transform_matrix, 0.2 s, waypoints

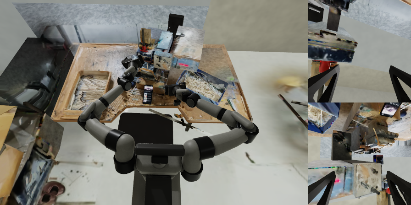R 504 -93 328, 84 19 -51, -22 98 1, 89. L 663 176 430, 99 9 -12, -13 94 -30, 89. Camera -154 13 1192, 52 2 -86, 2 -100 -1
right matrix: -0.499 -0.216 0.839 0.504 -0.103 0.976 0.190 -0.093 -0.860 0.008 -0.510 0.328; gripper: 0.089
left matrix: -0.083 -0.127 0.988 0.663 -0.316 0.944 0.095 0.176 -0.945 -0.305 -0.119 0.430; gripper: 0.089

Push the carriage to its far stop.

right matrix: -0.500 -0.216 0.839 0.504 -0.103 0.976 0.190 -0.093 -0.860 0.009 -0.510 0.329
left matrix: -0.085 -0.113 0.990 0.663 -0.312 0.947 0.081 0.174 -0.946 -0.302 -0.116 0.428; gripper: 0.090
